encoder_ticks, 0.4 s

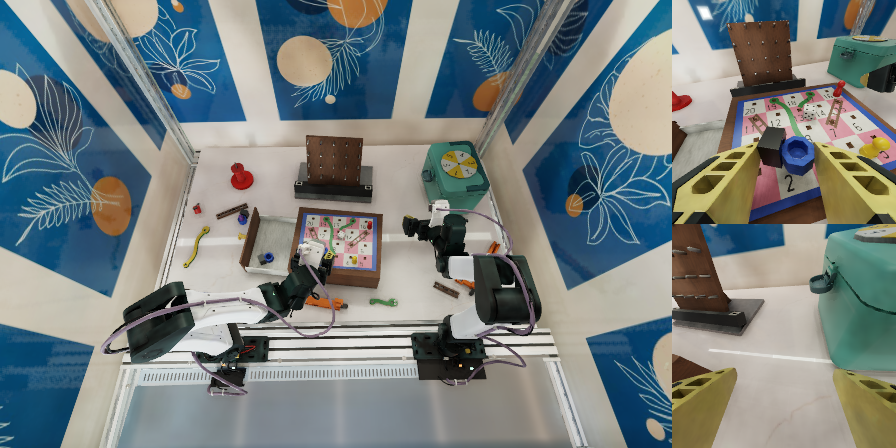R joints 0 88 22 40 -12 3, 380 -273 90, 88 20 -42, 16 -98 -13, 93. L joints -63 74 24 25 -40 -16, 244 54 141, 88 -32 -34, -34 -94 -1, 49. Camera -146 7 973, 50 0 -87, -2 -100 -1
2046,3046,2303,2509,1909,2082,93,1327,2892,2317,2334,1589,1863,49

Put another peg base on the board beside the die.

2046,3046,2303,2509,1909,2082,93,1322,2937,2293,2396,1576,1853,8
